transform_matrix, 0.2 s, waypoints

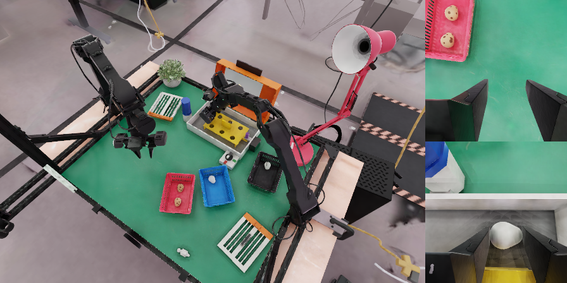R 234 88 31, 0 55 -83, 100 -2 -1, 32. L -145 116 136, -28 -25 -93, -58 81 -4, 37. Camera -389 -344 914, 46 31 -83, 55 -83 0
right matrix: 0.019 1.000 0.005 0.234 0.832 -0.018 0.554 0.088 0.554 -0.006 -0.833 0.031; gripper: 0.032
left matrix: -0.765 -0.582 -0.276 -0.145 -0.528 0.812 -0.248 0.116 0.369 -0.044 -0.929 0.136; gripper: 0.037

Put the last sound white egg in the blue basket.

right matrix: 0.019 1.000 0.006 0.220 0.843 -0.020 0.538 0.070 0.538 -0.005 -0.843 0.073; gripper: 0.027
left matrix: -0.765 -0.583 -0.275 -0.145 -0.530 0.811 -0.247 0.116 0.367 -0.044 -0.929 0.136; gripper: 0.038
